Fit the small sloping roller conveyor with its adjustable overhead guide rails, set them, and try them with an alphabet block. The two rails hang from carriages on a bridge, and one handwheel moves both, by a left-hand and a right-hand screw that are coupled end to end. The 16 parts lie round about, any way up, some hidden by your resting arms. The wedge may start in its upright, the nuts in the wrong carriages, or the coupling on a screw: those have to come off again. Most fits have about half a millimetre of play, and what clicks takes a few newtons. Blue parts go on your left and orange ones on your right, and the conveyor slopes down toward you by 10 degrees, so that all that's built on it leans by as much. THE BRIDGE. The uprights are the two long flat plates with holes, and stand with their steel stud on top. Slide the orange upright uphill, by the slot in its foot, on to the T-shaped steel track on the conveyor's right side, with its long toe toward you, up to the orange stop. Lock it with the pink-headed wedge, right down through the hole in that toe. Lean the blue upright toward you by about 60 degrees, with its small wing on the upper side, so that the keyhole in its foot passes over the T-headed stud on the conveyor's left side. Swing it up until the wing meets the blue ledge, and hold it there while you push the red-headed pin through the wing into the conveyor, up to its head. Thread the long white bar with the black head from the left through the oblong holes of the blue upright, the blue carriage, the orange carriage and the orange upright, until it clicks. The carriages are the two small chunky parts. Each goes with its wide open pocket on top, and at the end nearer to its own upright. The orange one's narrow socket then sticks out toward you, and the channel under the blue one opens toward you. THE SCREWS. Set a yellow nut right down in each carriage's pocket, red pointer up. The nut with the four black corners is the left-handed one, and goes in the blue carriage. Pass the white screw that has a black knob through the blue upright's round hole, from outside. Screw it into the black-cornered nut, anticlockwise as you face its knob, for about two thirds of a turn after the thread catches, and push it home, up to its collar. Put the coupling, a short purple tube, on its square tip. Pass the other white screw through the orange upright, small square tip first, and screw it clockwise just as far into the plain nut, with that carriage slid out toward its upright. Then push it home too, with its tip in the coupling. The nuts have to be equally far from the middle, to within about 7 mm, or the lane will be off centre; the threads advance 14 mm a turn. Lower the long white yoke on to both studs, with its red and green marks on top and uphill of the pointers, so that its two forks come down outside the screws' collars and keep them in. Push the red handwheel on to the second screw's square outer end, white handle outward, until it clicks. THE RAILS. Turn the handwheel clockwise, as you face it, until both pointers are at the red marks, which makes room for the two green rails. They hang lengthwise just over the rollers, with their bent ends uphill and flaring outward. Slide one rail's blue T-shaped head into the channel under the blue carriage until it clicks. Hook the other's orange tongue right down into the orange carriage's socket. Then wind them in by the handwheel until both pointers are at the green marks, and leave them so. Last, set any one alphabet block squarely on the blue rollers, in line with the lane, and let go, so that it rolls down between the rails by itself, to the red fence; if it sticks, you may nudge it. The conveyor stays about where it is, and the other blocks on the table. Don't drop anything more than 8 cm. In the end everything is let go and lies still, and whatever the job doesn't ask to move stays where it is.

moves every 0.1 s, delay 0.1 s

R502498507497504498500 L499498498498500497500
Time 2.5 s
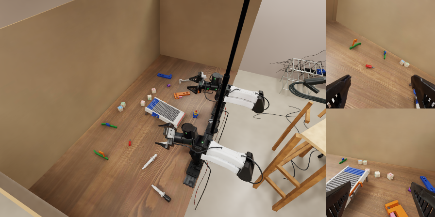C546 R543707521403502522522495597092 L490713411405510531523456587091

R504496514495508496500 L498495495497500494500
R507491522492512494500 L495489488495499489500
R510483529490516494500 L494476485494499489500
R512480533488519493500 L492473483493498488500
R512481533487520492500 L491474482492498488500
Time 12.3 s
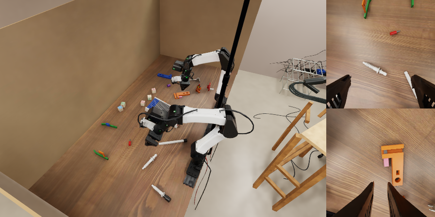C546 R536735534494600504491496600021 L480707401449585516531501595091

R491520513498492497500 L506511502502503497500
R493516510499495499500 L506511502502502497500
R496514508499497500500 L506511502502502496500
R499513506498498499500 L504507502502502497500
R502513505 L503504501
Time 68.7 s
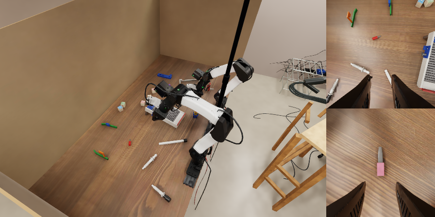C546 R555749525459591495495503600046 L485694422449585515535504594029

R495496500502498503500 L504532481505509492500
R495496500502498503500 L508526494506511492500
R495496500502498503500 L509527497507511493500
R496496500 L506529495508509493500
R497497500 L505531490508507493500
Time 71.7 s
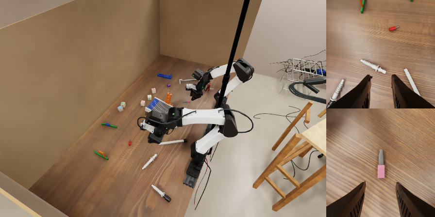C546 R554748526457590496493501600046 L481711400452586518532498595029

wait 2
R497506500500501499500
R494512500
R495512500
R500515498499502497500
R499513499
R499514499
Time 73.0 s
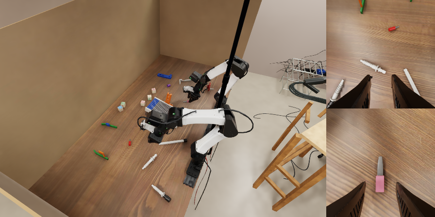C546 R549754525456590495492502600046 L481711400452586518532498595029

R503509499501502498480
R504506500501502498480
R504505500501502498490
R503504501
R503504501
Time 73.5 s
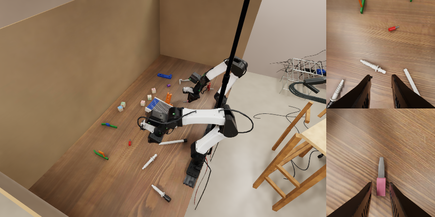C546 R549756525457590495492502600027 L481711400452586518532498595029

R503503501
R502502501501501499493
R501501501501500499493
hold
hold
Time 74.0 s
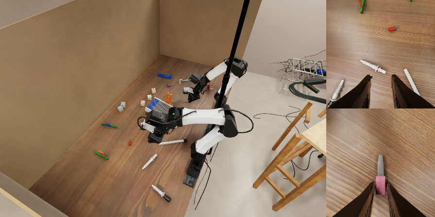C546 R550757525458591496493501600021 L481711400452586518532498595029

hold
hold
R500500499500500500480
R500500500500500500480
R500500500500500500488
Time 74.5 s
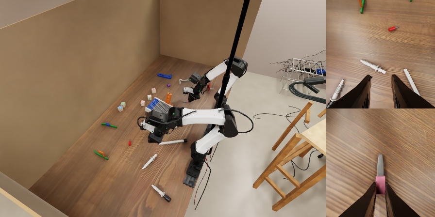C546 R550757525458591496493501600014 L481711400452586518532498595029

R500500500500500500488
R500500500500500500488
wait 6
R497485502500500501490 L503501506498501502500
R493471504501501503490 L505503512496503504500
R488465507502501505490 L506503511496502504500
R481468506498506505490 L509506516495503507500
R484478499491511500490 L512510524493505510500
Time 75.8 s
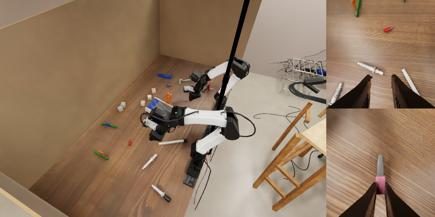C546 R550751525459591496495502600013 L483711406448583519539503592029

R488486497490510499490 L511509519494504508500
R486487496488512499490 L510509517493503509500
R485485493486513499490 L509510521493505511500
R483485493487512500490 L509510520493505509500
R483484493486512500490 L510510520493505510500
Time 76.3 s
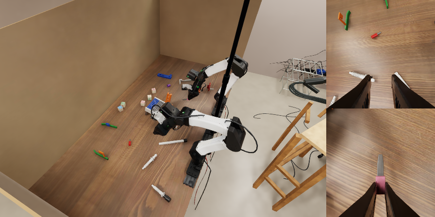C546 R548748522465593488512517598013 L489716421439576524554517583029

R483484491485513499490 L510509523493506511500
R483484492486512499490 L510509521494506510500
R483484492486512499490 L509510521494505510500
R483484492486513498490 L510512523493506510500
R483484492486513498490 L511515524492506509500
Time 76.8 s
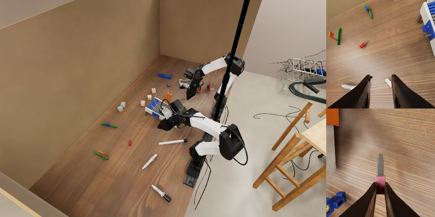C546 R545746519470593478528531591013 L495719435434568532564530571029

R482483491485514498490 L511516524491507510500
R482483491484515497490 L511515526491508512500
R484485492486513498490 L509512519491506510500
R483485492486513498490 L509512519490507511500
R484484491485513498490 L510511523490509512500
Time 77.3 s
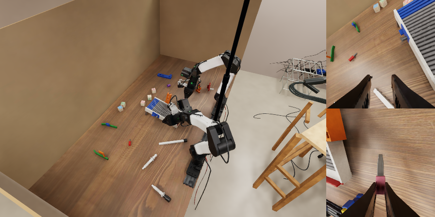C546 R542743516472591469546541579013 L502723449430560539569542559029

R483484491486512498490 L511512522490509511500
R483484491485513498490 L512515522489509512500
R483483490485514498490 L513515525489510513500
R484484491486513498490 L512515523489510512500
R484483491485513497490 L513516522489510512500
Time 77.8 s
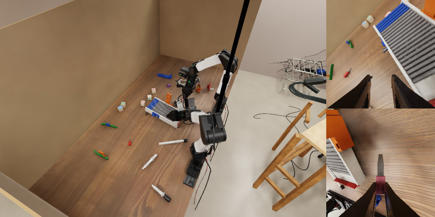C546 R539741514473588460559548565013 L508727462430554548572554545029

R484484491485513497490 L514516525490511512500
R484484491485513497490 L515518526489511512500
R484483490483514496490 L513517527490510512500
R482481489482516495490 L511513530493510512500
R481480489480517495490 L505507520494506509500
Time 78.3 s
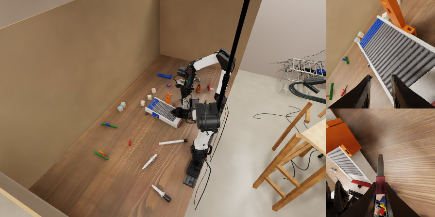C546 R536737510473582450575551542013 L516733476433546558570566528029

R481480488480518495490 L501504510494502506500
R480480488479519495490 L498498506497500504500
R479479489479519494490 L497497506499499503500
R479479489479519494490 L497496506
R479478489479519494490 L497497506
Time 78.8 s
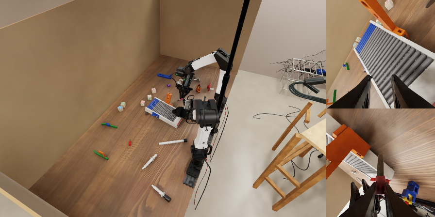C546 R532734506469574440586548515013 L516734476432546557568569524029

R481479489478519493490 L498497505
R482481488477519492490 L499498503
R485482487477518492490 L499499501
R488483485477518490490
R491482485476518490490
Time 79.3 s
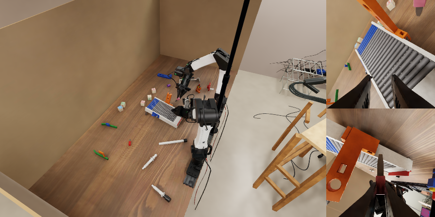C546 R526730502460562433591537481013 L516733477431546556567570525029

R492480485476518490490
R492480486478517491490
R492480487480516492490
R495483489483513493490
R497486490486510495490
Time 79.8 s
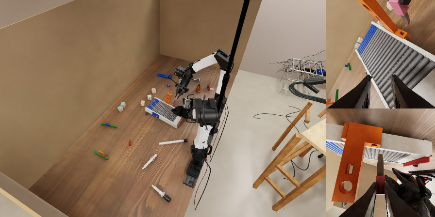C546 R522726499451553431587523456013 L516733477431545556567570525029

R496492493489506496490
R495497496491504497490
R496499497493502498490
R496502498494501498490
R496503499495500499490
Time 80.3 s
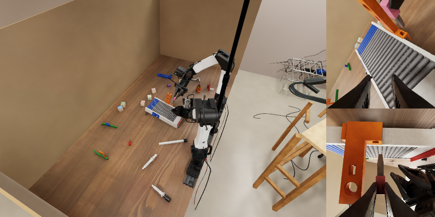C546 R520726499449551431585517450013 L516733477431545556567570525029

R495502500496499500490
R494501501497499501490
R492499502497499502490
R492496503498499503490
R493493502498499504490
